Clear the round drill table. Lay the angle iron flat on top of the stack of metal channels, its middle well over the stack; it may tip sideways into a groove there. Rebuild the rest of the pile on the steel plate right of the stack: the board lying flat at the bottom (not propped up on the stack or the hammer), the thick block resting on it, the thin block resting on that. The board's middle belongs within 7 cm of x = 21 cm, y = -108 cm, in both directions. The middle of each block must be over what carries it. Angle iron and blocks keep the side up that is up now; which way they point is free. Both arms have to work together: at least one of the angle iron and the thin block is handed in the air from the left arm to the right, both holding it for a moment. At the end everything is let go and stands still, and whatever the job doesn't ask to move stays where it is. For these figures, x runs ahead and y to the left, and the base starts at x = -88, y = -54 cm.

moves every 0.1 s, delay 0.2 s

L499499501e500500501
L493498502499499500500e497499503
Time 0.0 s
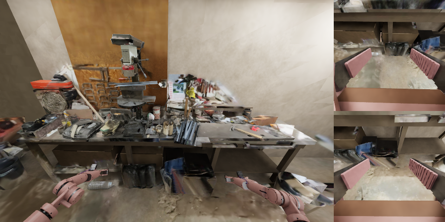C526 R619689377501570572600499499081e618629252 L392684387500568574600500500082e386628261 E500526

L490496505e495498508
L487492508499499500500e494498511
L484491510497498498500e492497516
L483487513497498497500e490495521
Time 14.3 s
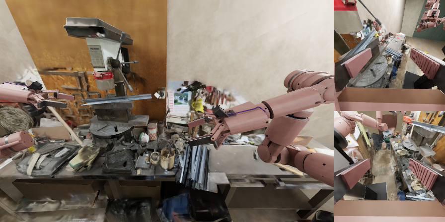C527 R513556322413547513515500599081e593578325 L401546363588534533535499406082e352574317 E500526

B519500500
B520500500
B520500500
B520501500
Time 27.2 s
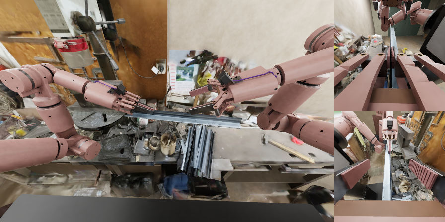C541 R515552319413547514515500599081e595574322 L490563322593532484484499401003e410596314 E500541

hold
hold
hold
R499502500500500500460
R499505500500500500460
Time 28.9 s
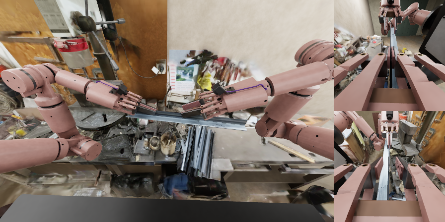C541 R513560318413548514516500599029e596581320 L490563322593532484484499401003e412596314 E500541

R499502499
R499503500
R499503500
R500502500
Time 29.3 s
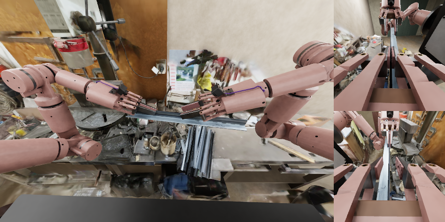C541 R513561318413548514516500599029e595582319 L490563322593532484484499401003e412596314 E500541

R500502500
R499502500
R499502500
R500502500
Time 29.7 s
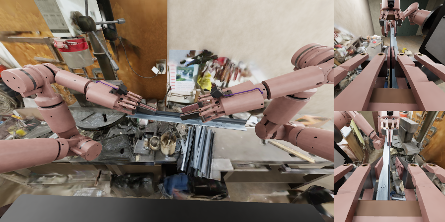C541 R513562318414548514516500599029e596583319 L490563322593532484484499401003e412596314 E500541

R500502500
R499502501
R499502501
R499502500
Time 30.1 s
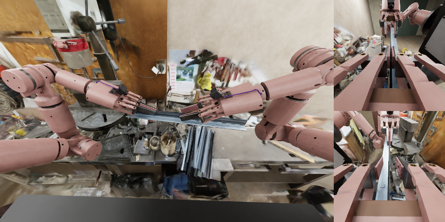C541 R512563318413548514516499599029e596584318 L490563322593532484484499401003e412596314 E500541

R500502500
R500501500499500500472
R500500500500500500472
R500500500500500500484
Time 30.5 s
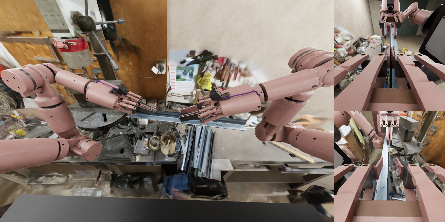C541 R512564318414548514516500599023e596585318 L490563322593532484484499401003e412596314 E500541

hold
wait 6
L500500500500500500521
L500500500500500500521
L500500500500500500517
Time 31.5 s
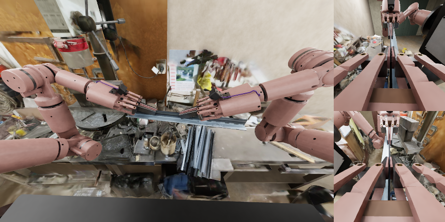C541 R512564318414548514516500599003e596585318 L490563322593532484484499401004e412596314 E500541

hold
hold
hold
hold
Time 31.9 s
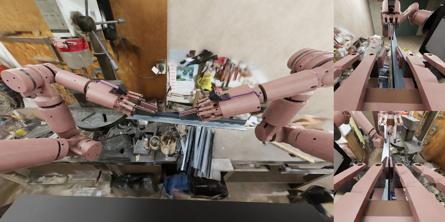C541 R512565318414549513515499599003e596585318 L490563322593532484484499401022e412596314 E500541

L500497501500500499540
L499495501500500498540
L498491500500500497540
L497488500500500496528
L497487501499500496516
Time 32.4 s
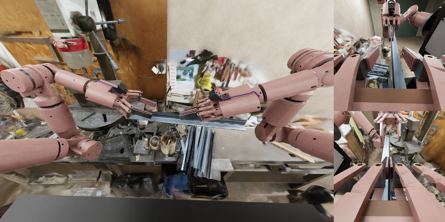C541 R512565318414549513515500599003e596585318 L490560322594529484484499401064e412596314 E500541

L497487501499500495507
L498490500500500496500
L498493500
L499496500
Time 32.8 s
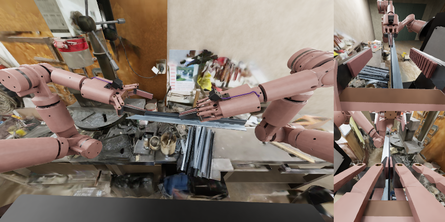C541 R512565318414549513515500599003e596585318 L489556322596523484484499401079e412596314 E500541

hold
hold
hold
L496501502499499500500e497502499
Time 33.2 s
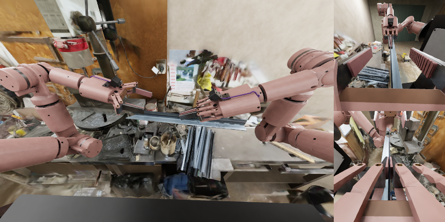C541 R512565318414549513515500599003e596585318 L488554322596522484483500401079e410596314 E500541

L484502508499497500500e487502501
L469503514500496501500e475500504
L455502517501494502500e463497506
L443498518503492502500e454495505
L435494515504491502500e448492503
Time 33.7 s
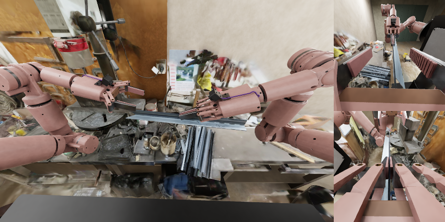C541 R512565318414549513515500599003e596585318 L476554327597523489489500401079e401595316 E500541

L431490509506490502500e445488500
L430487502509490502500e443485496
L434484494511491503500e445482493
L439483488512491504500e449478491
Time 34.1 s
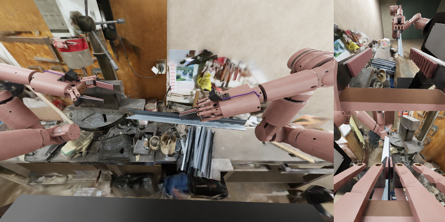C541 R512565318414549513515500599003e596585318 L447551331596526504502509400080e379590316 E500541

L447484483513492505500e454478489
L458487481513493506500e461479488
L468490482512494506500e469481489
L477493486509496504500e478486491
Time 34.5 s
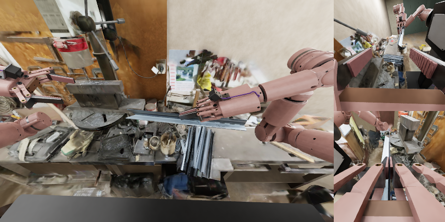C541 R512565318414549513515500599003e596585318 L424545325593530520512528405080e359582313 E500541

L487496491505498503500e488492494
L495499497e495496498
hold
hold
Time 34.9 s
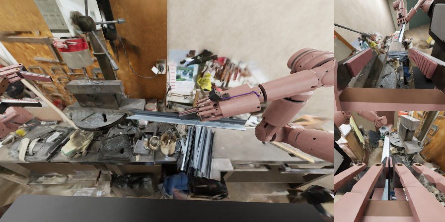C541 R512565318414549513515500599003e596585318 L417543321591532527514537408080e352577310 E500541

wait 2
R499500501500501501498e500502499
R495501506498502503498e501509495
R490503513495504505498e501517490
R488507521493507508498e502526484
